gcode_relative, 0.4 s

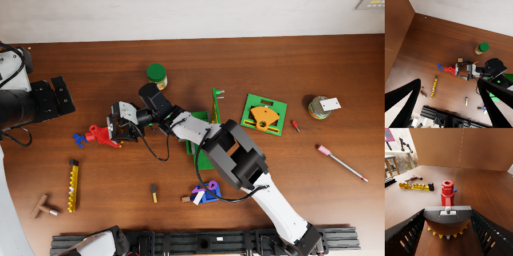R 353 285 70, -18 95 -26, 98 18 1, 78. L 301 334 351, 52 16 -84, 29 -96 0, 97. Camera 67 31 785, 36 0 -93, -2 -100 -1

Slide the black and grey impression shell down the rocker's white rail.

T1 G91 G1 X0.4 Y0.4 Z2.4 A-0.1 B-0.3 C-0.1 S96.6
